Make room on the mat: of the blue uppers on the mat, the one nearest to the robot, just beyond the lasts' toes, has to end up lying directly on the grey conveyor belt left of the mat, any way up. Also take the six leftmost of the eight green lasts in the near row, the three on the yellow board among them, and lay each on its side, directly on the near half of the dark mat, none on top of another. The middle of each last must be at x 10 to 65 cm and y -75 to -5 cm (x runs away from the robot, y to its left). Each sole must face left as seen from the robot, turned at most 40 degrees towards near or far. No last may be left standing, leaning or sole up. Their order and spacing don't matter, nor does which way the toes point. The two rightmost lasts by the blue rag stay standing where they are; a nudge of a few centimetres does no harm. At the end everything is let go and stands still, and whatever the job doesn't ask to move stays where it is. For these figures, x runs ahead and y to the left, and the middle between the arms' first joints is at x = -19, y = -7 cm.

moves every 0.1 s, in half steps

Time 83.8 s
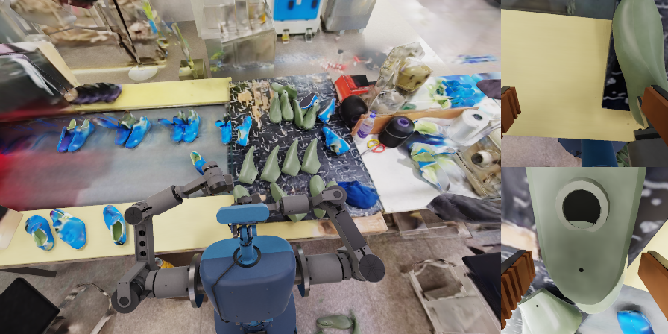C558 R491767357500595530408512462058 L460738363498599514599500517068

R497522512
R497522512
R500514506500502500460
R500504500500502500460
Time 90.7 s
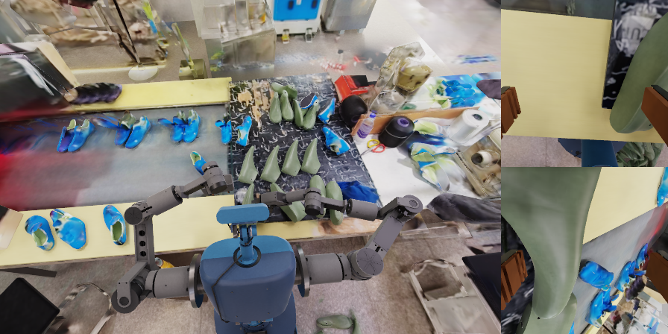C558 R502756357422561511438423483068 L460738363498599514599500517068

hold
hold
hold
hold
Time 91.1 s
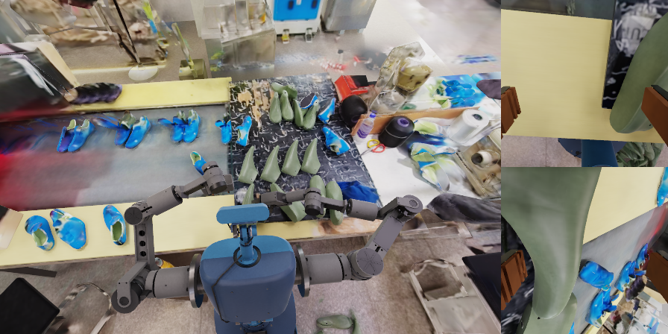C558 R502756357422561511438423483068 L460738363498599514599500517068

hold
hold
hold
hold
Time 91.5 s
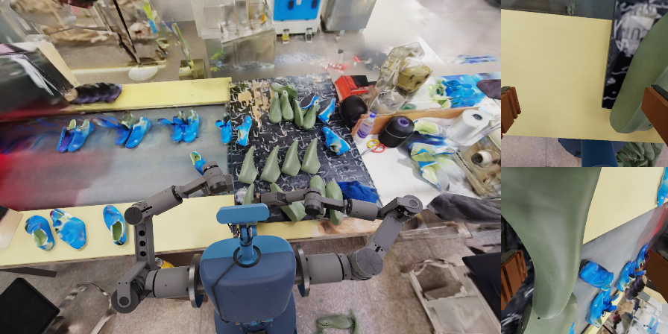C558 R502756357422561511438423483068 L460738363498599514599500517068

done
